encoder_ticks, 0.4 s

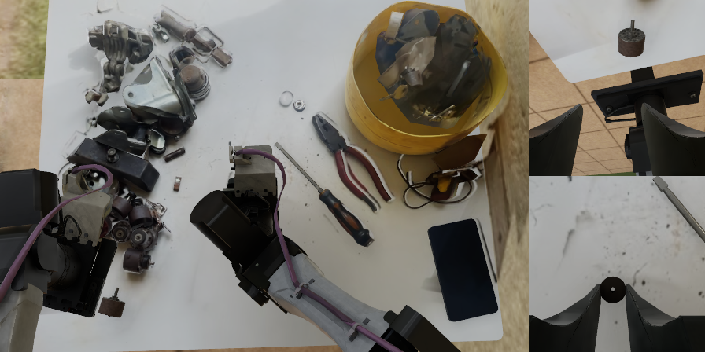R joints 46 103 54 -6 32 36, 320 5 19, 71 -1 -70, 1 -100 2, 23. L joints 5 75 65 -79 0 21, 170 259 138, 0 0 -100, -27 -96 0, 56. Camera 148 -6 953, 22 -1 -97, -3 -100 0
2577,3224,2659,1981,2409,2454,23,2108,2907,2782,1147,2049,2286,56

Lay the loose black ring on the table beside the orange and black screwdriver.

2575,3218,2658,1980,2407,2453,0,2108,2907,2782,1147,2049,2286,56
